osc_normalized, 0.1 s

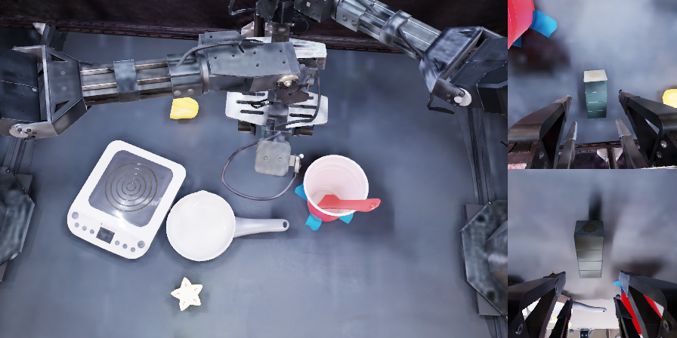R 241 -38 77, -42 0 -91, -1 -100 1, 61. L 180 -38 82, 8 0 -100, 0 100 0, 60. Camera -173 -16 761, 38 1 -92, 6 -100 2

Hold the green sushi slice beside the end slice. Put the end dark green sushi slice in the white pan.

[-0.023, 0.007, -0.050, 0.000, 0.000, 0.000, -1.00, 0.017, 0.012, -0.058, 0.000, 0.000, 0.000, -1.00]
